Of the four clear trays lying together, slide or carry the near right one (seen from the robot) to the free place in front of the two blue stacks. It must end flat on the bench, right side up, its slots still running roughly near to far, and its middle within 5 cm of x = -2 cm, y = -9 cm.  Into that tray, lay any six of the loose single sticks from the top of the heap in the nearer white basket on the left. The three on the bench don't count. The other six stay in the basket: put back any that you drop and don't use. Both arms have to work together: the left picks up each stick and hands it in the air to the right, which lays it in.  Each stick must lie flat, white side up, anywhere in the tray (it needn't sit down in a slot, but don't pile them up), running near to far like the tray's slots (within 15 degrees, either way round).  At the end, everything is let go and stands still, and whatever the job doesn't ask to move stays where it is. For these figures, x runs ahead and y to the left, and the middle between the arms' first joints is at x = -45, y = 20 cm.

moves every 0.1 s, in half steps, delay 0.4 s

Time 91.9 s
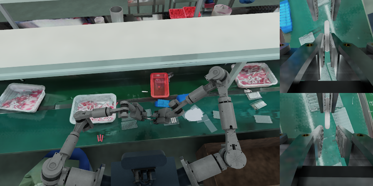C556 R520788389456585530517475595020e598659380 L510787390539591516482525405007e409733365

R494500499e486492495
R494500499
R496500500
R496500500
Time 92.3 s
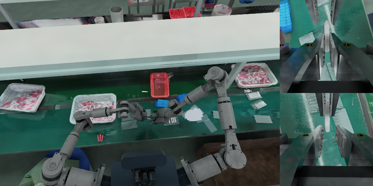C556 R518788389456585530518476595020e597659380 L510787390539591516482525405007e409733365

R494500501
R494502499
R496502500
R496500500
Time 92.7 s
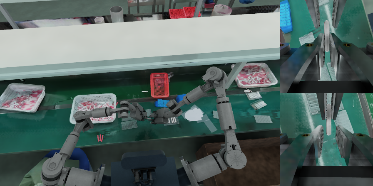C556 R517788389456585530518475595020e595659380 L510787390539591516482525405007e409733365

R496500500500500500495
R496500500500500500495
R496500500500500500493
R498500500500500500494
